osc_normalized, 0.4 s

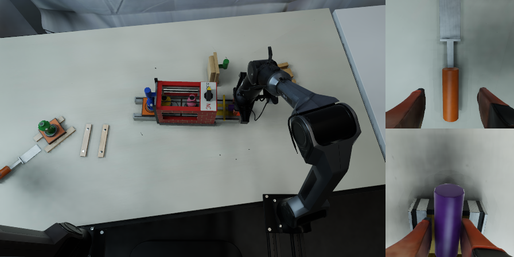R 341 -216 47, 1 11 -99, -99 16 0, 22. L 234 528 78, 8 -13 -99, -81 -59 1, 48. Camera 6 -2 869, 32 -7 -94, -14 -99 2

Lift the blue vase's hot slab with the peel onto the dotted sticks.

[0.000, 0.000, 0.000, 0.000, 0.000, 0.000, 0.78, -0.012, 0.036, -0.031, 0.009, 0.004, 0.002, 0.04]
